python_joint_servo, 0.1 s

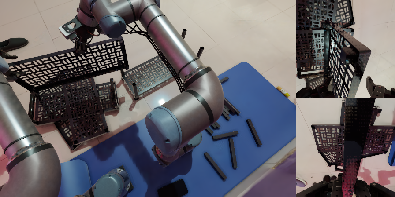R joints 91 -83 76 -93 -56 -74, 573 63 451, 14 56 -81, -98 20 -3, 22. L joints 99 -79 74 -101 -126 105, 624 306 454, 31 -56 -77, 91 -6 41, 70. Camera -2 24 1003, 34 -20 -92, -51 -86 0
right.servo_j([1.581, -1.449, 1.334, -1.629, -0.980, -1.299])
right.gripper.move(0.022)
left.servo_j([1.728, -1.375, 1.288, -1.765, -2.206, 1.840])
left.gripper.move(0.070)

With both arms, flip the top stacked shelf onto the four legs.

right.gripper.move(0.000)
left.servo_j([1.733, -1.270, 1.090, -1.480, -2.209, 1.917])
